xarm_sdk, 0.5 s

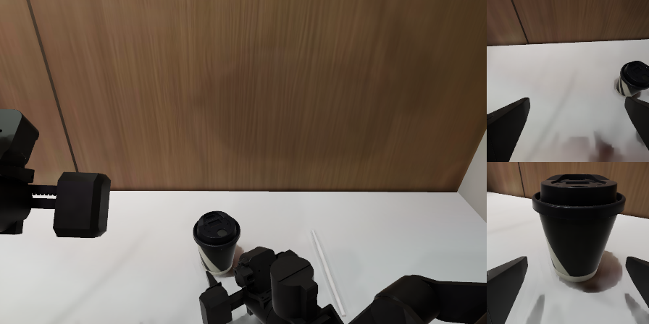R 449 20 51, 83 51 -23, 52 -85 -2, 86. L 348 240 281, 77 -3 -64, -4 -100 0, 86. Camera 35 30 541, 84 -5 -53, -3 -100 4
right.set_servo_cartesian([448.7, 20.3, 51.0, -176.0, -76.6, 27.6])
right.set_gripper_position(850)
left.set_servo_cartesian([348.5, 240.2, 281.2, -179.7, -50.6, -2.4])
left.set_gripper_position(850)

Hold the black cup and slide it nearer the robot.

right.set_servo_cartesian([467.5, 30.2, 44.7, -177.3, -77.0, 28.2])
left.set_servo_cartesian([348.2, 240.2, 281.3, -179.7, -50.5, -2.4])
